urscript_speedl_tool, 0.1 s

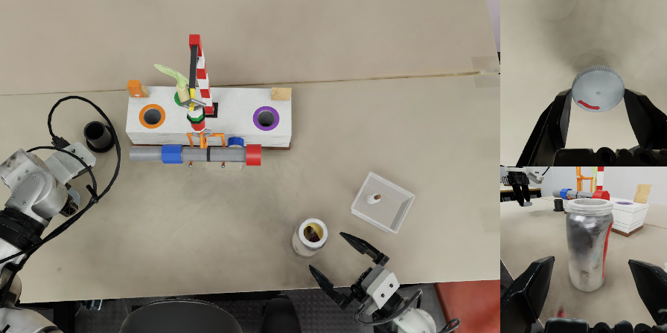R 134 859 110, -72 7 69, 70 2 72, 73. L -330 879 205, -2 100 0, 72 1 -70, 50. Camera 924, 0 96 29, 100 0 0

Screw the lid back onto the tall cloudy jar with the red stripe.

speedl(in_tool([-0.003, 0.000, 0.079, 0.00, 0.00, 0.00]), a=5) # right
rq_move(36) # right
speedl(in_tool([0.000, 0.000, 0.000, 0.00, 0.00, 0.00]), a=5) # left
rq_move(228) # left
